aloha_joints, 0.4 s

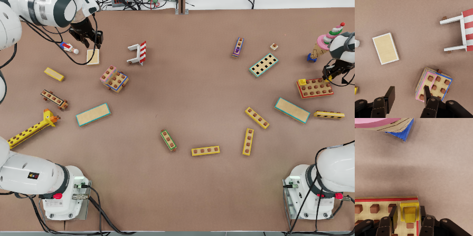R joints -11 21 -11 -128 6 147 -32, 499 -725 46, -5 -1 -100, 13 -99 0, 39. L joints -12 12 0 -114 1 125 -2, 580 417 201, -1 0 -100, -18 -98 0, 50. Camera -89 23 1038, 35 1 -94, 0 -100 -1
[-0.203, 0.202, 0.002, -1.986, 0.020, 2.188, -0.028, 0.56, -0.188, 0.373, -0.184, -2.229, 0.097, 2.565, -0.554, 0.44]

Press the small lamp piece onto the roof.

[-0.203, 0.202, 0.002, -1.986, 0.020, 2.188, -0.028, 0.55, -0.186, 0.355, -0.187, -2.231, 0.093, 2.550, -0.552, 0.43]
